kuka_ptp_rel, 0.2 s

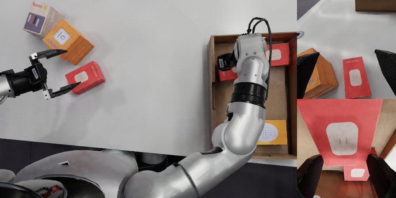R joints -45 -62 46 45 -27 -15 75, 284 -371 42, -1 -22 -97, 100 7 -2, 53. L joints -14 67 -21 -29 -44 25 -35, 265 74 146, 38 -79 -48, -92 -35 -16, 77. Camera 147 -198 740, 7 13 -99, 1 -99 -13

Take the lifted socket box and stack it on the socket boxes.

R: PTP_REL {A1 0.52, A2 -7.79, A3 -3.70, A4 -12.50, A5 3.55, A6 4.81, A7 4.39}
R: GRIP(39.7)
L: PTP_REL {A1 -12.81, A2 -6.37, A3 -8.57, A4 -1.01, A5 6.18, A6 7.76, A7 2.71}
L: GRIP(77.4)
